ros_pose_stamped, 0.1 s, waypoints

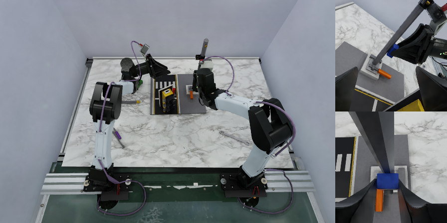R 476 -126 122, 91 1 -42, 0 -100 -1, 28. L 513 37 179, 25 -96 14, -81 -13 57, 85. Camera -108 40 840, 49 -1 -87, -1 -100 0
right_pose: {position: {x: 0.4756, y: -0.1259, z: 0.1221}, orientation: {x: -0.842, y: 0.001, z: -0.539, w: 0.007}}
right_gripper: {position: 0.0280}
left_pose: {position: {x: 0.5126, y: 0.0374, z: 0.1786}, orientation: {x: 0.616, y: -0.227, z: 0.430, w: 0.620}}
left_gripper: {position: 0.0852}

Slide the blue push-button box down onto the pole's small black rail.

right_pose: {position: {x: 0.4758, y: -0.1252, z: 0.1215}, orientation: {x: -0.843, y: 0.000, z: -0.539, w: 0.007}}
right_gripper: {position: 0.0000}
left_pose: {position: {x: 0.5124, y: 0.0372, z: 0.1789}, orientation: {x: 0.616, y: -0.223, z: 0.432, w: 0.620}}
left_gripper: {position: 0.0860}
